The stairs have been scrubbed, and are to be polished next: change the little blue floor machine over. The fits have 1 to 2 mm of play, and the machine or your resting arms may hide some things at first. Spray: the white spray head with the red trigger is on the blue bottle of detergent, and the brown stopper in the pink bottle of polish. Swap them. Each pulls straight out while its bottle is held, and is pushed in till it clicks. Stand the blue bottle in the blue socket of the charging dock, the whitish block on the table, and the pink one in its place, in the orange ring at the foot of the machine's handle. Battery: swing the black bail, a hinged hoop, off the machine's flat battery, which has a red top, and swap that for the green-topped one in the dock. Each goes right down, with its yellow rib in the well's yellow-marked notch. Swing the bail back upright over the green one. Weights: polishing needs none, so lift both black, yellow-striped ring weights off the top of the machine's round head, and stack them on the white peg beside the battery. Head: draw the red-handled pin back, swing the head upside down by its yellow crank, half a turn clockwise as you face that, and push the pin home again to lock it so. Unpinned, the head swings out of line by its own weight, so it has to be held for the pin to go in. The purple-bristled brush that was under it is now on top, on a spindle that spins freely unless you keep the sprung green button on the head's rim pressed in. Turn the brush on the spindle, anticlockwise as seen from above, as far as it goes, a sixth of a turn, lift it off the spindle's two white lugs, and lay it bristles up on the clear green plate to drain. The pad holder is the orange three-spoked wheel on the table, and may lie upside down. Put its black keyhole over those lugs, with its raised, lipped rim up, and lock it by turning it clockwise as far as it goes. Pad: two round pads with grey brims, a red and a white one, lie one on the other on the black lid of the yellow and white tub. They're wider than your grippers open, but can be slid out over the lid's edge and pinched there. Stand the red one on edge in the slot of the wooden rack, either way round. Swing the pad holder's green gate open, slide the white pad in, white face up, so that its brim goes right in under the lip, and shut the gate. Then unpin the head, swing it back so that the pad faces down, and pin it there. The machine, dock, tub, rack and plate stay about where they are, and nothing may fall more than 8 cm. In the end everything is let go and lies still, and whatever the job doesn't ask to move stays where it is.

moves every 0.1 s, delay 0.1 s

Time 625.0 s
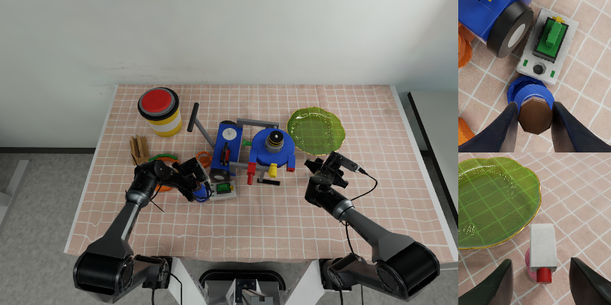C562 R582707343546565561580499440044 L465708325538592514545495411026

L501490506504498499490
L501490506504499499490
L501490507504499499490
L501490506504499499490
L501491505503499499490
L501493503
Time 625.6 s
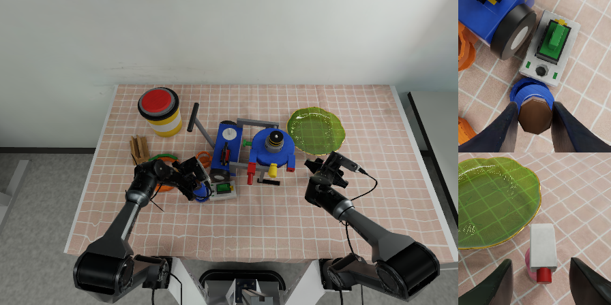C562 R582707343546565561580499440044 L466708326538591516546497411026

L501495501
L501497500
hold
hold
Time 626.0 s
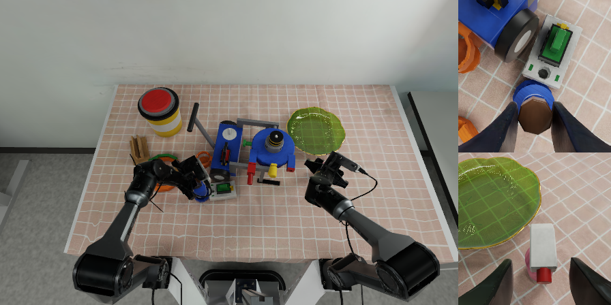C562 R582707343546565561580499440044 L466706326538591517546498411026

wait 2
L500503501
L499505501
L499508501
L499510500
L499510499
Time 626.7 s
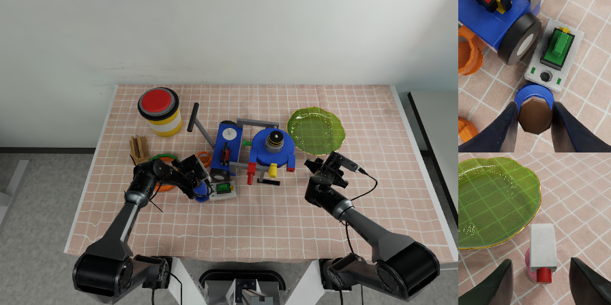C562 R582707343546565561580499440044 L466706327539590519547498412026

L498509498
L498508497
L498508497
L499508497
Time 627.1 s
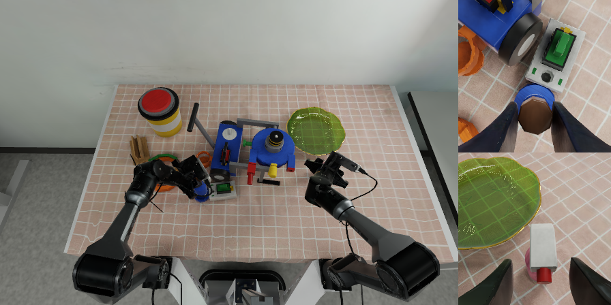C562 R582707343546565561580499440044 L466707327539590519547499412026

L499508498
L499508498
L499507499
L500507500
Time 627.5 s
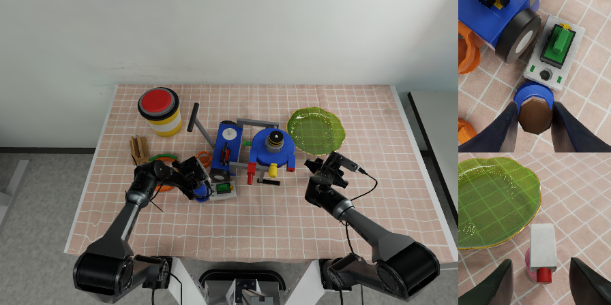C562 R582707343546565561580499440044 L466708327538591518546498411026

L500508500
L500509500
L500510500
L500508500
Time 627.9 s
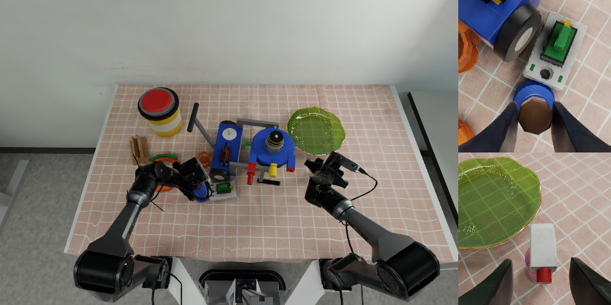C562 R582707343546565561580499440044 L466711327538591518547498412026

L500507500
L500506500
L500505500
L500503499
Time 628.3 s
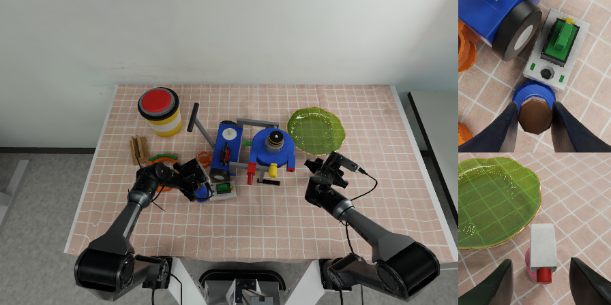C562 R582707343546565561580499440044 L466712327538591518546498411026

L500502499
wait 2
L500501499499500500517
L500501500499500500517
L500501500499500500513
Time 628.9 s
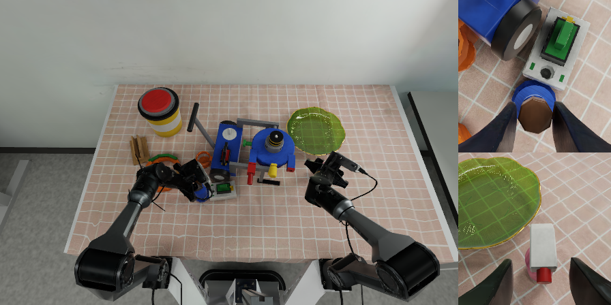C562 R582707343546565561580499440044 L466713327538591518546498411034

hold
hold
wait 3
L498494499
L496488498
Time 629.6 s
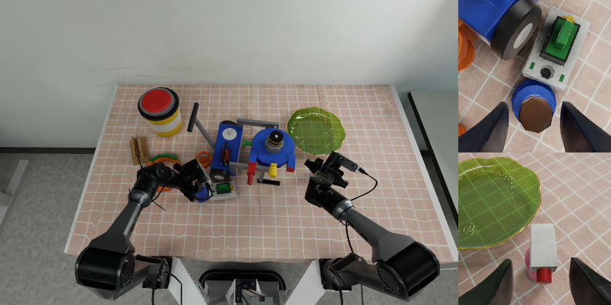C562 R582707343546565561580499440044 L466713327538591517547497412041

L493476497501499501500
L490466496501498502500
L493456503501493503500
L497452509501488504500
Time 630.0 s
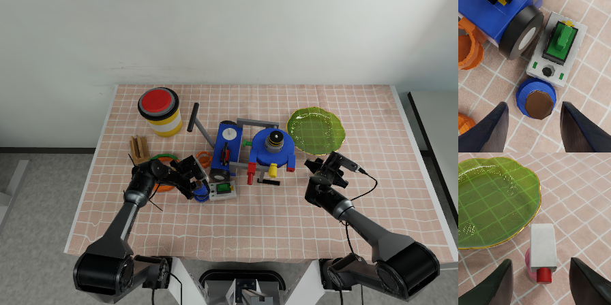C562 R582707343546565561580499440044 L464706327538591518548498412041

L500452514502482504500
L503454514502480504500
L506462517501478503485
L509470520500477502485
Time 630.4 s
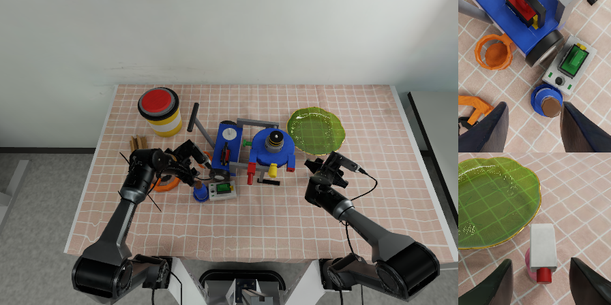C562 R582707343546565561580499440044 L465690332530592527563502423037

L513482523499476501493
L516489526499476501500
L520494527501476500500
L522496528502475500500
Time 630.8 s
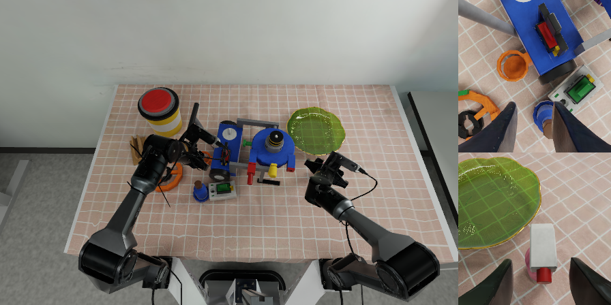C562 R582707343546565561580499440044 L470684340521592533581503441027

L525504528504476499500
L526511528506476497500
L518509519505484498500
L516511516505488497500
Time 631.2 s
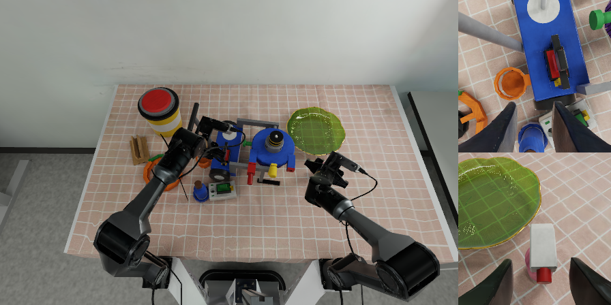C562 R582707343546565561580499440044 L478687348512592538594503465027

L516512513506491497500
L517513512506491497500
L515514510505493498500
L511512508504494499500
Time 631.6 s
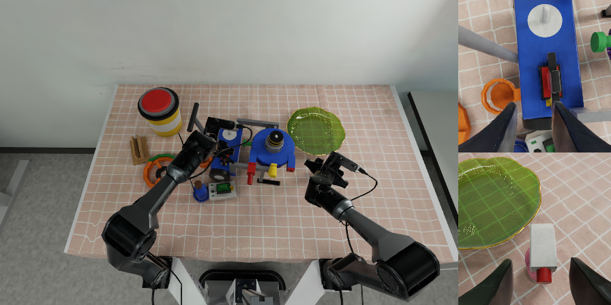C562 R582707343546565561580499440044 L484692352509590544597501477027

L509510506504496499500
L508508504503497499500
L508507503503498499500
L508506503503498499500
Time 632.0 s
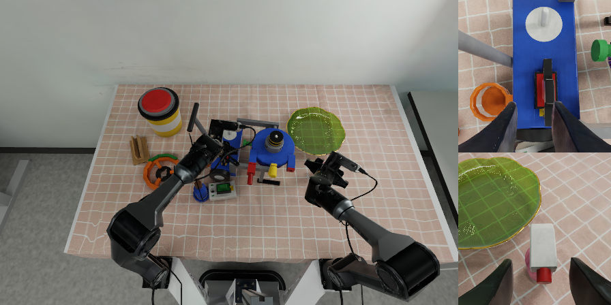C562 R582707343546565561580499440044 L486695353508589545598500481027

L508506503503499499500
L508506503503499499500
L506504502
L504502501
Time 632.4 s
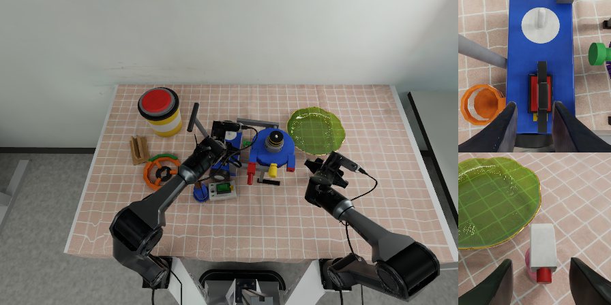C562 R582707343546565561580499440044 L488698354509588547599499483027

L503500501
L502500501
L502500501
L502500501
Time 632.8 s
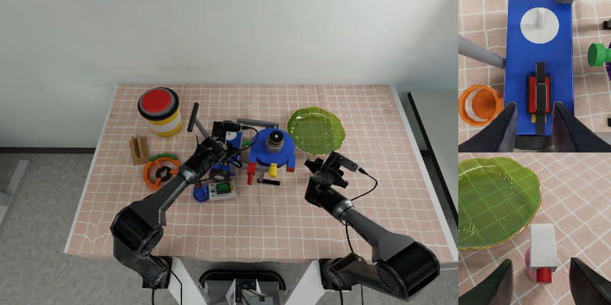C562 R582707343546565561580499440044 L488698354509588547599499484027

hold
hold
hold
hold
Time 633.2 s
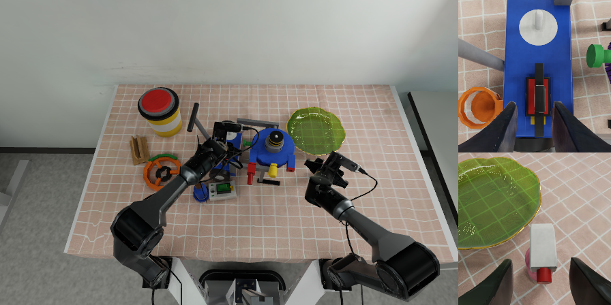C562 R582707343546565561580499440044 L489698354509587548599500483027

hold
L501502501
L501505503
L502513507
L503520511
L502521511
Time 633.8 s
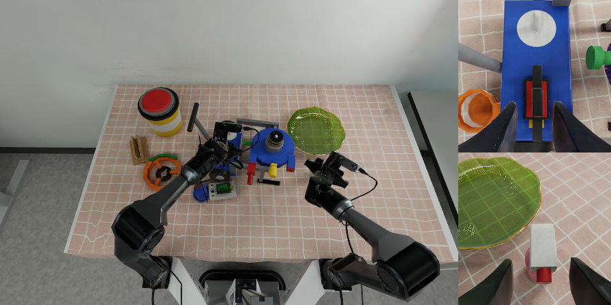C562 R582707343546565561580499440044 L490700355509587548598499482027

L500518510
L499510507
L497504505
L497501503
